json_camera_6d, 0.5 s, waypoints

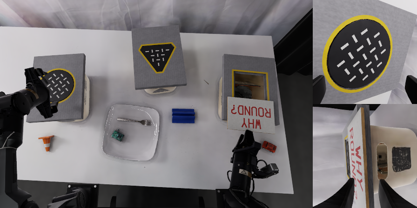R 319 115 685, 36 -76 54, -11 54 83, 31. L -378 -51 676, -11 -27 96, -21 -93 -29, 99. Camera 859, -1 -29 -96
{"right": {"position": [0.319, 0.115, 0.685], "rotation": [0.926, 0.362, -0.108, -0.114, 0.540, 0.834], "gripper": 0.031}, "left": {"position": [-0.378, -0.051, 0.676], "rotation": [-0.971, 0.234, -0.050, -0.211, -0.935, -0.285], "gripper": 0.099}}

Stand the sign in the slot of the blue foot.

{"right": {"position": [0.332, 0.087, 0.697], "rotation": [0.952, 0.294, -0.089, -0.094, 0.553, 0.828], "gripper": 0.030}, "left": {"position": [-0.378, -0.051, 0.676], "rotation": [-0.971, 0.234, -0.049, -0.211, -0.935, -0.287], "gripper": 0.099}}
